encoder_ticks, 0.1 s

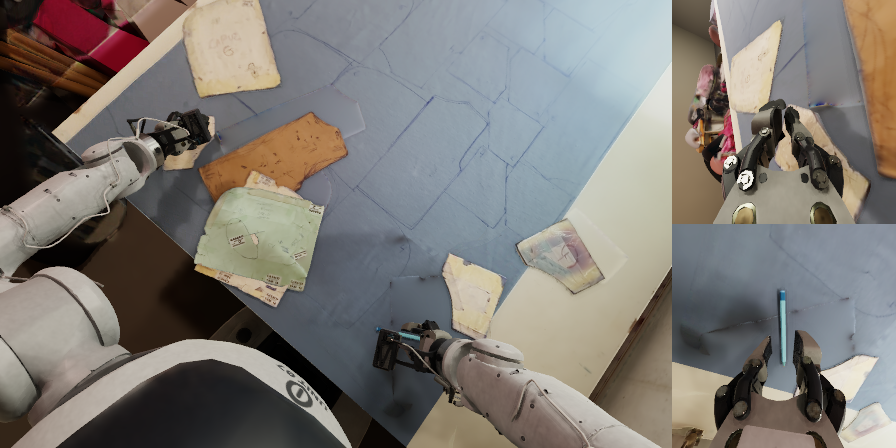R joints 37 -75 -78 -116 -34 -7 -6, 279 -127 47, -8 38 -92, 89 45 10, 30. L joints 124 -40 -105 -91 86 -3 4, 356 560 49, 86 8 -50, -33 -67 -66, 0. Camera 216 22 882, 18 15 -97, 64 -77 0
2466,1199,1166,730,1662,1963,1985,30,3460,1591,856,1017,3023,2010,2095,0

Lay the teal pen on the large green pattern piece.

2466,1199,1166,730,1662,1963,1985,30,3460,1591,856,1017,3023,2010,2095,0
